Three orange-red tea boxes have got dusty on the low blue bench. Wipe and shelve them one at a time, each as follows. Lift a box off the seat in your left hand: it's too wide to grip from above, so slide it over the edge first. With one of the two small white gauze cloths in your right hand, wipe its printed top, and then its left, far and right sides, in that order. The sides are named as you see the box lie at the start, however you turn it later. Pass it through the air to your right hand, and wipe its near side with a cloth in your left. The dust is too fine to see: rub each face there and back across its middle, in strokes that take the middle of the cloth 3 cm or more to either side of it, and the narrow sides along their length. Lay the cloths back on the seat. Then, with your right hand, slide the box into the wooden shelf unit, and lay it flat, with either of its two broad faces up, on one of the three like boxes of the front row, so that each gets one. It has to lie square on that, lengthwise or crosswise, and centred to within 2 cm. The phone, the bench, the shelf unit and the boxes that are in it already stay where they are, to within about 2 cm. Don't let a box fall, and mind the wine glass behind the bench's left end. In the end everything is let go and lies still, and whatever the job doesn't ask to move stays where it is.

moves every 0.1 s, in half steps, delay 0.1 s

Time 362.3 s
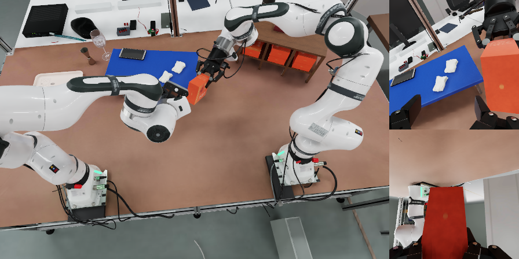C564 R501712414449532420584499446050e623635406 L466698403502557582588539471078e364610315

R524552502443530485490 L365540614435480532500
R518550502445534487490 L388556628432486524500
R514550503449538487490 L407568640428488517500
R512548503449540489490 L440582647427494505500
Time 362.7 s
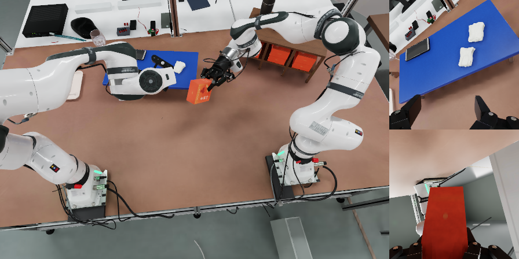C564 R504721416438514423573475437050e628642411 L443703420483580558583543466078e362609319

R512548503451540491490 L466590650426496497500
R510546503450540493490 L519602642431500488500
R508544503450540497490 L562608636434504480500
R504540502450540499490 L596610617446506473500
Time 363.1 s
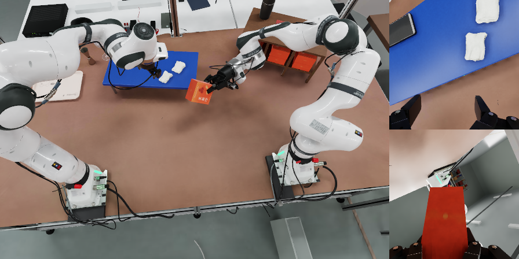C564 R504728419423500436557454432050e633648414 L436716440484596525584526453078e369613340

R500538502449542503490 L609608604455506470500
R498534500453540506490 L587596576468504477500
R498530498459538508490 L561582552480502482500
R501518494471528509490 L537566530487500489500
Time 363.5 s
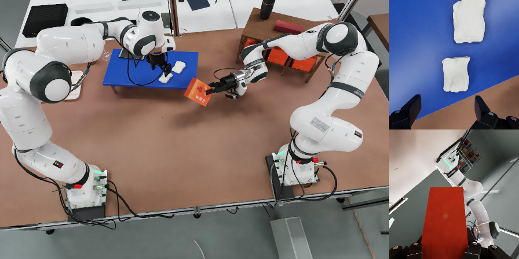C564 R503735421411486456542436436050e639657417 L448734454496600504584506446078e379625363

R501508490481520508490 L523554516493498491500
R503498490491510507490 L513540511497498492500
R503492488500506504490 L509532511499498492500
R505490486e507490495 L507518511501496492500
